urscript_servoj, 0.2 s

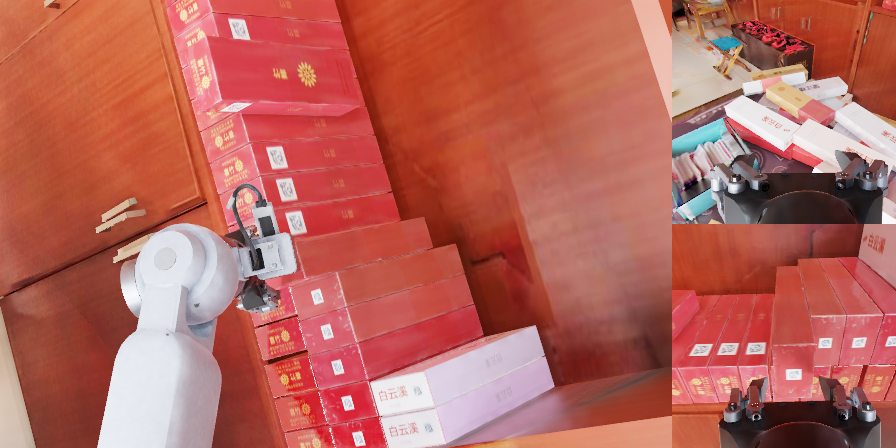R joints -76 39 49 99 82 -17 66, 390 -746 396, 31 -81 -50, -93 -36 0, 59. L joints 120 -71 -71 -137 -27 30 29, 299 323 378, 78 -23 -58, -27 -96 1, 90. Camera 18 -19 1227, 36 -66 -65, -2 -71 71
servoj([-1.3268, 0.6845, 0.8608, 1.7272, 1.4340, -0.3006, 1.1552]) # right
rq_move(88) # right
servoj([2.0976, -1.2395, -1.2330, -2.3876, -0.4627, 0.5290, 0.5055]) # left
rq_move(0) # left

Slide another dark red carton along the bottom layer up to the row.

servoj([-1.3311, 0.6889, 0.8549, 1.7388, 1.4299, -0.2976, 1.1565]) # right
rq_move(180) # right
